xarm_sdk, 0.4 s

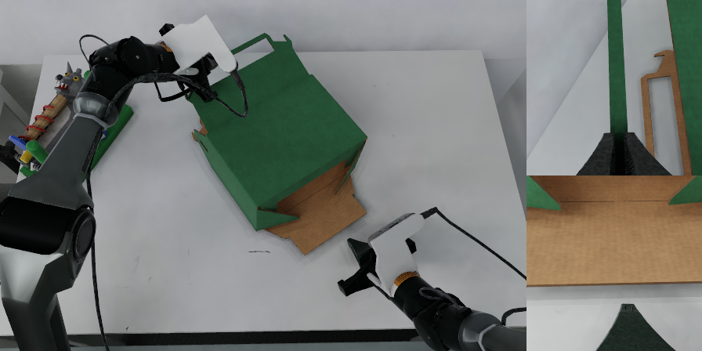R 239 -151 40, 68 43 -60, 53 -85 -1, 0. L 538 103 170, 55 -43 -71, -79 -54 -29, 9. Camera 4 -3 850, 42 1 -91, 0 -100 -1
right.set_servo_cartesian([238.5, -151.1, 40.1, -179.3, -53.1, 31.4])
right.set_gripper_position(0)
left.set_servo_cartesian([537.9, 103.3, 169.9, -157.8, -39.9, -70.6])
left.set_gripper_position(81)

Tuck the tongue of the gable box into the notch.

right.set_servo_cartesian([245.7, -144.5, 28.2, -179.8, -51.9, 32.7])
left.set_gripper_position(0)
